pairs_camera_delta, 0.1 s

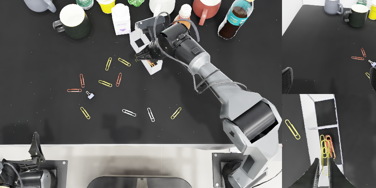R 36 -128 850, -20 2 98, 91 -35 20, 9. L -321 120 682, -9 -71 70, 99 -13 0, 99. Camera 893, 0 -24 -97

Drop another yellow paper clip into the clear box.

R: position x=+0 y=+0 z=+0 rotation rx=+0.1 ry=+0.0 rz=+0.0 grip=-3 | L: position x=+0 y=+0 z=+0
